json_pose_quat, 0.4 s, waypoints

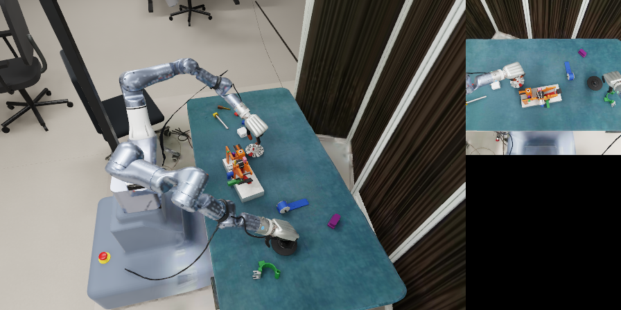R 471 -405 111, -22 15 -96, 97 12 -20, 59, tips -25 88 118, -39 137 135, -34 77 77, -48 82 64, -65 80 58. L 515 145 112, -10 -2 -100, 52 -85 -4, 30, tips -5 98 117, 12 120 146, 13 82 71, 32 78 72, 49 80 66. Camera 225 -829 1142, 12 65 -75, 98 -19 -1
{"right": {"position": [0.471, -0.405, 0.111], "rotation": [0.133, -0.661, -0.738, 0.018], "gripper": 0.059, "thumb": [-0.025, 0.088, 0.118], "index": [-0.039, 0.137, 0.135], "middle": [-0.034, 0.077, 0.077], "ring": [-0.048, 0.082, 0.064], "little": [-0.065, 0.080, 0.058]}, "left": {"position": [0.515, 0.145, 0.112], "rotation": [0.004, -0.961, -0.270, 0.049], "gripper": 0.030, "thumb": [-0.005, 0.098, 0.117], "index": [0.012, 0.120, 0.146], "middle": [0.013, 0.082, 0.071], "ring": [0.032, 0.078, 0.072], "little": [0.049, 0.080, 0.066]}}

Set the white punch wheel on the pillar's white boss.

{"right": {"rotation": [0.134, -0.661, -0.738, 0.019], "gripper": 0.063, "thumb": [-0.025, 0.089, 0.118], "index": [-0.039, 0.136, 0.135], "middle": [-0.034, 0.078, 0.077]}, "left": {"position": [0.526, 0.161, 0.083], "rotation": [-0.002, -0.942, -0.335, 0.023], "gripper": 0.042, "thumb": [-0.005, 0.097, 0.118], "index": [0.012, 0.122, 0.147]}}
